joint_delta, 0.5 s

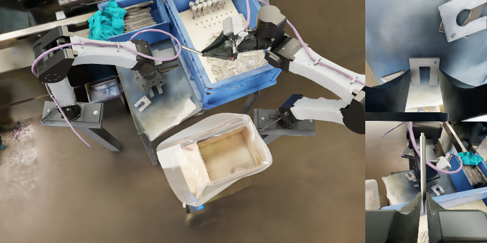R joints 46 62 42 8 -51 -16, 134 -79 251, -13 98 -13, 98 15 12, 8. L joints -71 103 67 -53 -14 -95, 111 102 29, 23 7 -97, 41 -91 3, 50. Camera -294 -30 1024, 26 1 -97, 4 -100 0

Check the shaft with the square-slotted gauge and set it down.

R500500500500500500492 L510531501502455498458
